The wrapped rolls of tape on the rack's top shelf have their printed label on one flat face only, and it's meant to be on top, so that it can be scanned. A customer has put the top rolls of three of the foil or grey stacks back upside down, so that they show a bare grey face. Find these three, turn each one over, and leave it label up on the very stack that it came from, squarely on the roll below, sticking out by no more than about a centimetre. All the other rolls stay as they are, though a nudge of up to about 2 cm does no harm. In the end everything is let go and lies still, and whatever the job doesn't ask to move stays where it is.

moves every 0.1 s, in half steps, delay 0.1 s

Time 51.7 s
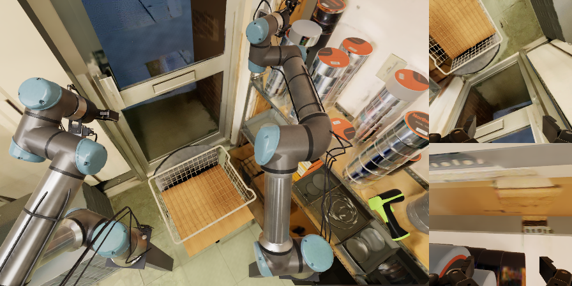C557 R590625495565518574512402513087 L401664380501588547400500504087

R453534357505504495500
R495542352511506489500
R536546349516508483500
R569548365519508480500
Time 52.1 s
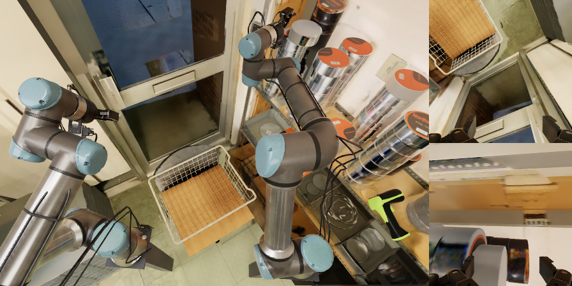C557 R585629480566515573510401511087 L401664380501588547400500504087

R591546378521510480500
R596538412517508485500
R591528440511506489500
R565518466507504494500
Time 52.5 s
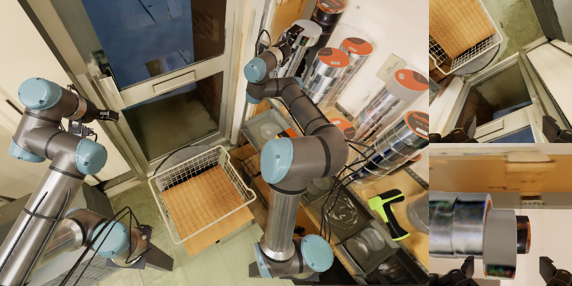C557 R594635466570503572502400503087 L401664380501588547400500504087

R544510480
R524504489
R512500492
R507498496
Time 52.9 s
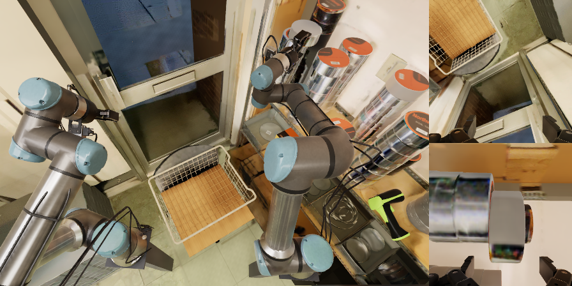C557 R600637463570501571500400501087 L401664380501588547400500504087

R503498497
R501498498
hold
hold
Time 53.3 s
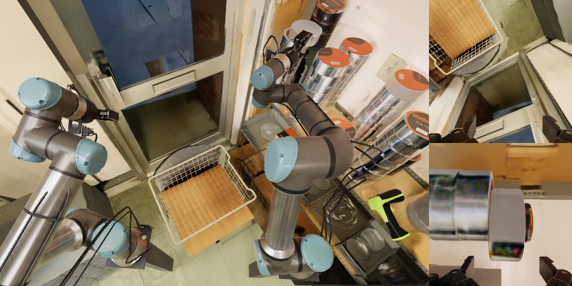C557 R601637463571501571500400500087 L401664380501588547400500504087

hold
R509500510500500500488
R518500520500500500488
R528498534500500500488
R535500544
